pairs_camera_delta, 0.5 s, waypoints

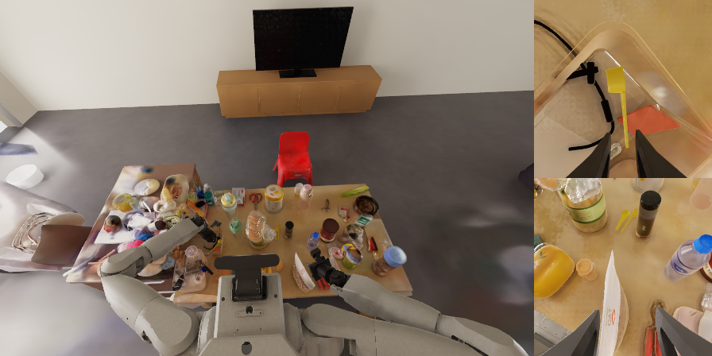R 223 419 1064, -33 -2 94, 87 -39 30, 45. L -347 402 1378, 27 68 68, 72 33 -61, 20. Camera 1395, -2 -64 -77

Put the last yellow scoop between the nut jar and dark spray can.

R: position x=-2 y=+2 z=+0 rotation rx=-0.2 ry=-0.1 rz=-0.1 grip=+1 | L: position x=+1 y=+9 z=+9 rotation rx=+0.5 ry=-1.8 rz=-0.4 grip=-1
